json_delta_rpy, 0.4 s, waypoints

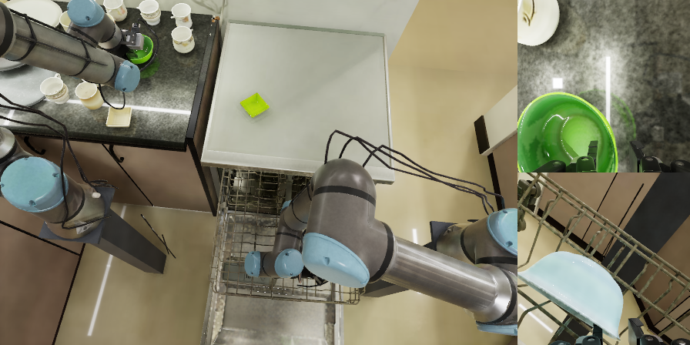R -30 -233 -268, 11 -87 -49, -79 -38 49, 26. L 527 503 38, 34 0 -94, -94 0 -34, 32. Camera -240 19 940, 41 2 -91, 10 -99 2

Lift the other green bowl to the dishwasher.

{"right": {"position": {"x": -15.0, "y": 48.7, "z": 40.0}, "rotation": {"roll": 9.7, "pitch": 1.5, "yaw": -1.6}, "grip": 0.34}, "left": {"position": {"x": 2.0, "y": 0.2, "z": -2.0}, "rotation": {"roll": -0.6, "pitch": 0.5, "yaw": -0.2}, "grip": 0.00}}
